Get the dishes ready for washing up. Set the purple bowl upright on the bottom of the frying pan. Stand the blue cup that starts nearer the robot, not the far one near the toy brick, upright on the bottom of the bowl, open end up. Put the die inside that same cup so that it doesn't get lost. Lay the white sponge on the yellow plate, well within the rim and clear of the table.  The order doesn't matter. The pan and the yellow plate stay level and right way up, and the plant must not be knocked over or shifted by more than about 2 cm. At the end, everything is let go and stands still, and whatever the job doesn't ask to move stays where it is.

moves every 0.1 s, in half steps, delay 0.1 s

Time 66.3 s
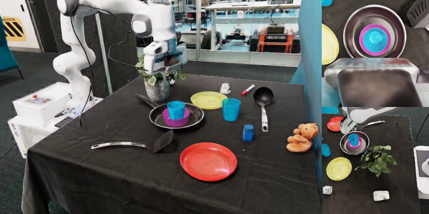C527 R505587477503600498423501436017e408511548

R526608464503502506490
R514576471
R505552477
R501524482
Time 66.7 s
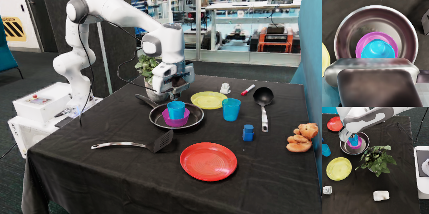C527 R509605473500600500423500437017e418518543

R498508484
R497502486
R497500486
R497500486
R497500486
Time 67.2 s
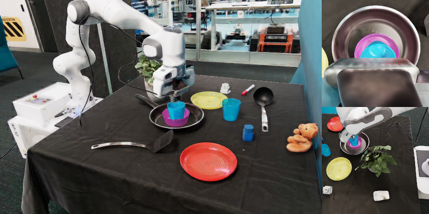C527 R509607473500600500423500437017e419519542

R500500492
R503500494
R504502498
R504502501
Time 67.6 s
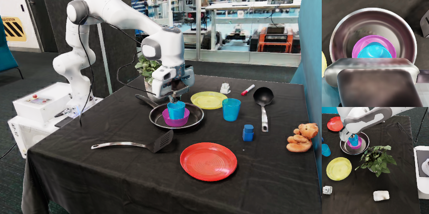C527 R509606471500600500422500437017e418519541

R503502503
hold
hold
hold
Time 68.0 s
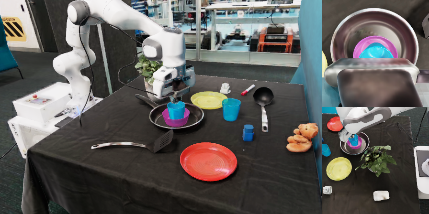C527 R510607471500600500422500437017e419520541

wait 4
R497506500
R497512500
R497514500
R497520500
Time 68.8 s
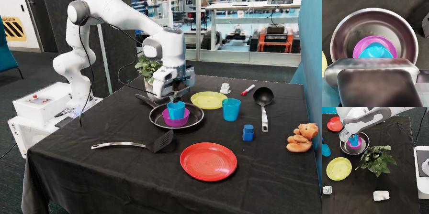C527 R509607471499600500422500437017e419520541

R497522500
R499520499
R500522500
R500522500
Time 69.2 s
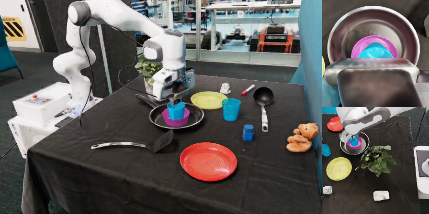C527 R509609471498600501422499437017e420521540

R501520499
R501522499
R501524499
R500522500
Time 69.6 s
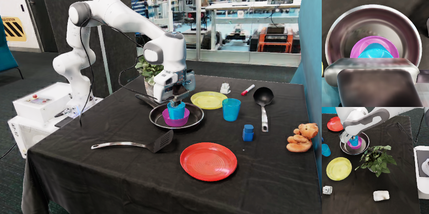C527 R509612471498600501422499437017e421522540

R500524500
R497524500
R497522500
R497524500
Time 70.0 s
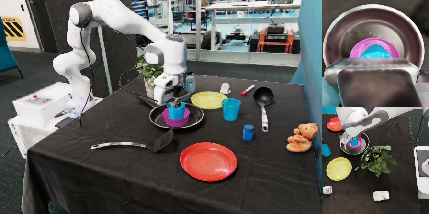C527 R510614471498600501422499437017e422523539

R497524503
R497522503
R497524503
R497524503
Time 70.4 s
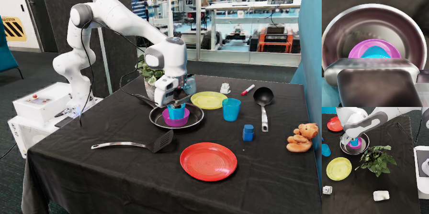C527 R510616471498600501422499437017e422523539

R494522503
R494518503
R496512504
R496508504
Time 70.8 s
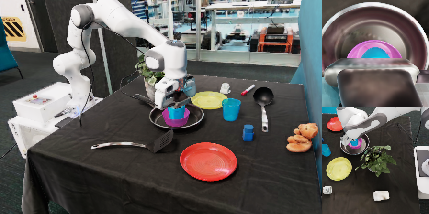C527 R510619471497600501422499437017e423524539

R497506503
R496504504
R494502506
R496498504
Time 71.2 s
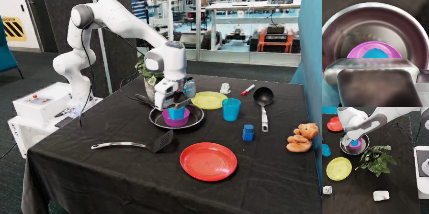C527 R510620471499600500422499437017e423524539

R496494504
R496492504
R497490503
R497492503
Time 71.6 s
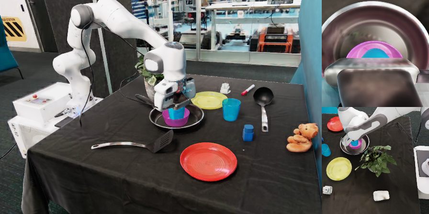C527 R510620471499600500422500437017e423524539

R497496503
hold
hold
hold
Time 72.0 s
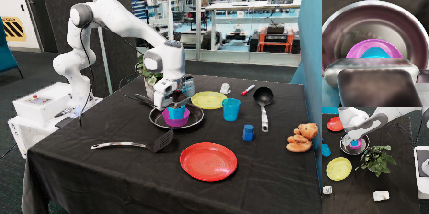C527 R509619471500600500422500437017e422523539

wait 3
R501500499500500500514
R501500499500500500507
R501500499500500500505
hold
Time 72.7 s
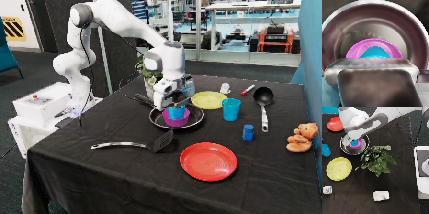C527 R509619471500600500422500437025e422523539

hold
hold
hold
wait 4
R501484499500500500488
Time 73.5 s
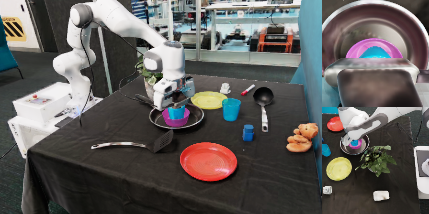C527 R509619471500600500422500437025e422523539

R501466499500500500487
R501432501500498500493
R502402504501496501500
R503392528501490501500
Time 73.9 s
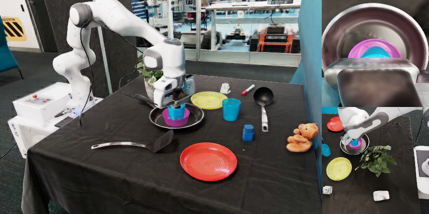C527 R510616471500600500423500437012e421522540

R507396551500486503500
R515424597500478503500
R521450634499472504500
R522482665497466506540
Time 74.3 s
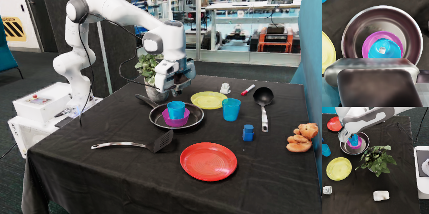C527 R513601479502600501428502431012e417517544

R518502678496460504540
R513514681494456506540
R512518675492454503536
R512520669490454502523
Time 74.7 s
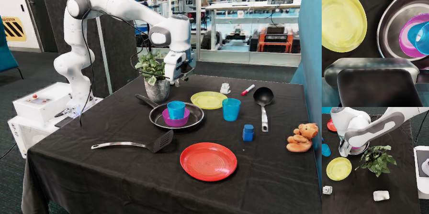C527 R520600510501600504445504417073e415513553

R514520665490454502509
R512520664490458502500
R512520664490460499500
R507522664490464499500
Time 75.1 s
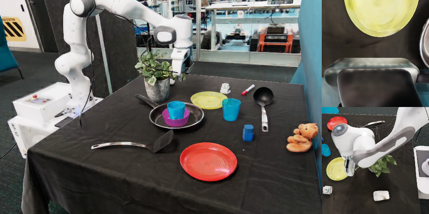C527 R524604537499600504464504407081e414512559

R501524664490468499500
R487526662490478499500
R474526660490490499500
R444528643490498499500
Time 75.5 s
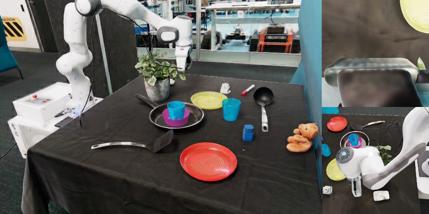C527 R525608565499600505478504403081e414511565

R417528628489500497500
R387528592489502497500
R366528565489502497500
R372532533490502496500
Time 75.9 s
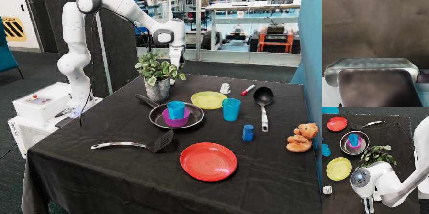C527 R516613583498600504479504402081e411509569

R383536513491504495500
R417536500493504496500
R448536497494504497500
R473522499496504496500
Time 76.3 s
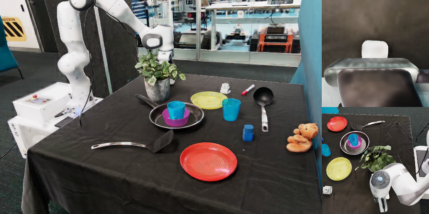C527 R500620586498600502480501402081e403506571

R489510500496504496500
R496502502496504496500
R499498501496504496500
R499498501
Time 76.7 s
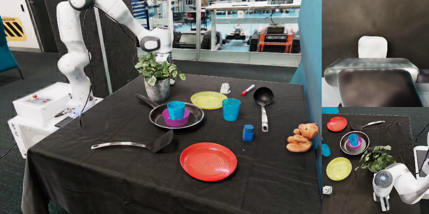C527 R499622586498600502479501402081e402505571

R497498503
R496498502
R496498502
R496496499
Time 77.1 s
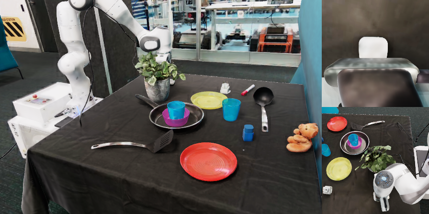C527 R499622586500600501478501403081e402505571

R497496497
R497494497
R497496497
hold
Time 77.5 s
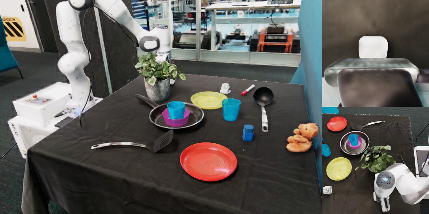C527 R498621586500600500478500403081e401505571

hold
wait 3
R503518500
R504536498
R504548498
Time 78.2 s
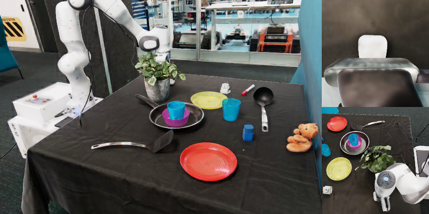C527 R498622586500600499478499402081e401505571

R506560500
R510560501
R513554501
R514542500
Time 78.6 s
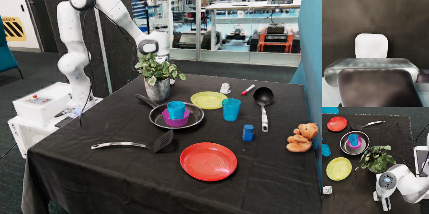C527 R497627586501600499478499402081e403506571

R514530500
R513520498
R514516497
R514514497501500501460
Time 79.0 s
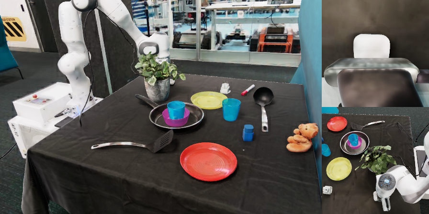C527 R497629586501600499478499402081e405507571

R514514497501500501460
R514514500501500501461
R514512500501500501481
R513510501501500501486
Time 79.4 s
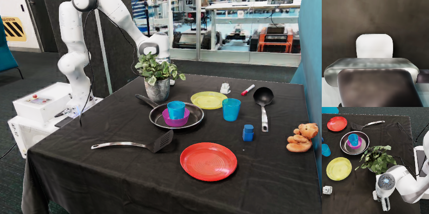C527 R497630586500600499478500402043e406507571

R510506501501498501486
R507504501501498501486
R501504501
R499504501
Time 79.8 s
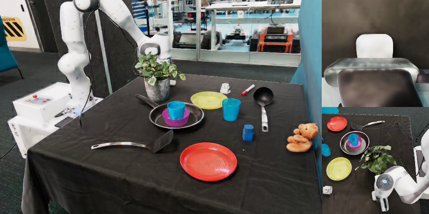C527 R499631586500600500478500403043e408508571

R497492500
R497480500
R496462502
R494444500
R492438500
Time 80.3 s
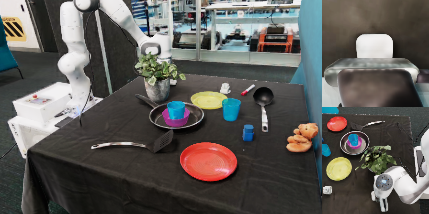C527 R500629586501600500478500403042e407508571

R486434500
R480444500
R477454501
R476464502
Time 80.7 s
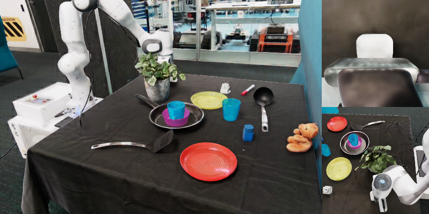C527 R501625585501600499478499402042e406507571

R475470503
R475472503
R475472503
R477472503
